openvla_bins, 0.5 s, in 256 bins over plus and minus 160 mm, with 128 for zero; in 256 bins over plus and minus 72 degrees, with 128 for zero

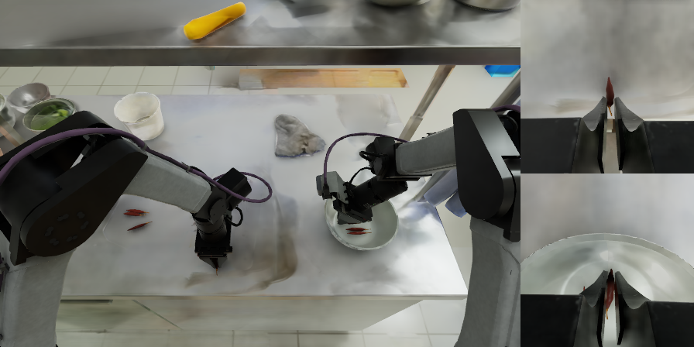R 206 116 741, -57 47 68, 6 -79 61, 8. L -102 208 685, 1 58 81, 100 0 -1, 8. Camera 700, -1 -58 -82

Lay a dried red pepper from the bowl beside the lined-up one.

128 128 128 128 128 128 18 127 131 130 127 127 128 17
